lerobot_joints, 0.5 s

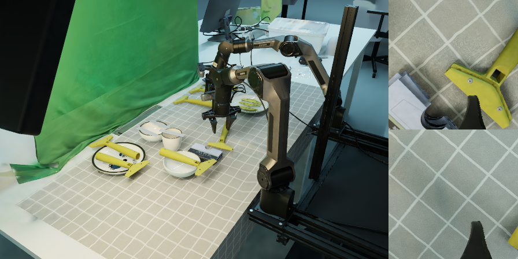R joints 17 128 -110 6 56 -27, 482 -110 83, 22 22 -95, 67 -74 -2, 48. L joints -31 98 -68 -2 54 9, 295 103 80, 9 -13 -99, -63 -77 5, 47. Camera -250 1087 746, 48 -71 -52, -83 -56 0
{"right_j1.pos": 17.0, "right_j2.pos": 127.9, "right_j3.pos": -110.3, "right_j4.pos": 5.8, "right_j5.pos": 55.7, "right_j6.pos": -27.3, "right_grip.pos": 48, "left_j1.pos": -31.3, "left_j2.pos": 98.1, "left_j3.pos": -67.9, "left_j4.pos": -2.4, "left_j5.pos": 54.5, "left_j6.pos": 9.3, "left_grip.pos": 48}

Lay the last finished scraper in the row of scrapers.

{"right_j1.pos": 21.0, "right_j2.pos": 123.6, "right_j3.pos": -102.0, "right_j4.pos": 14.4, "right_j5.pos": 57.5, "right_j6.pos": -51.4, "right_grip.pos": 48, "left_j1.pos": -24.9, "left_j2.pos": 90.1, "left_j3.pos": -59.6, "left_j4.pos": -1.0, "left_j5.pos": 55.6, "left_j6.pos": -8.3, "left_grip.pos": 48}
